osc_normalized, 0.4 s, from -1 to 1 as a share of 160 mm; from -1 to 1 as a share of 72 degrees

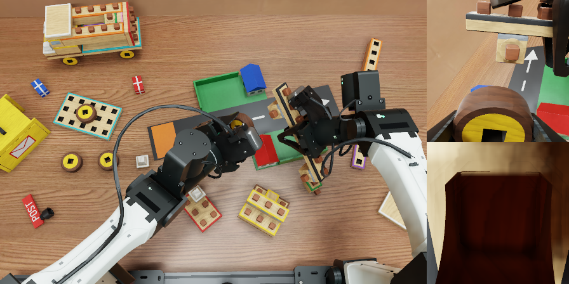R 304 -126 178, 23 64 -73, 67 -65 -36, 27. L 302 -22 233, 67 -65 -35, -73 -50 -47, 51. Camera 31 40 899, 34 -1 -94, -2 -100 0

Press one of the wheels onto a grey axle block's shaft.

[0.002, 0.005, 0.002, 0.000, 0.000, 0.000, 1.00, -0.003, -0.001, -0.006, 0.000, 0.000, 0.000, 0.78]
